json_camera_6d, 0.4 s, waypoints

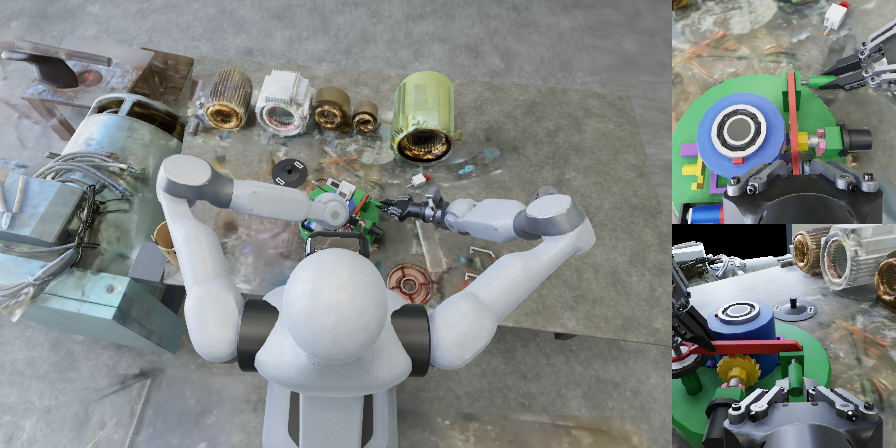R 144 -65 1373, -76 -15 63, 51 -74 43, 16. L 49 -17 1323, 23 5 97, 86 46 -23, 8. Camera 1291, 1 -46 -89
{"right": {"position": [0.144, -0.065, 1.373], "rotation": [-0.402, -0.649, -0.645, 0.507, -0.745, 0.433], "gripper": 0.016}, "left": {"position": [0.049, -0.017, 1.323], "rotation": [0.460, -0.886, -0.062, 0.857, 0.461, -0.230], "gripper": 0.008}}

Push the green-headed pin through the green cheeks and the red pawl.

{"right": {"position": [0.136, -0.070, 1.373], "rotation": [-0.399, -0.648, -0.649, 0.508, -0.745, 0.432], "gripper": 0.000}, "left": {"position": [0.049, -0.017, 1.323], "rotation": [0.460, -0.886, -0.061, 0.857, 0.461, -0.230], "gripper": 0.000}}
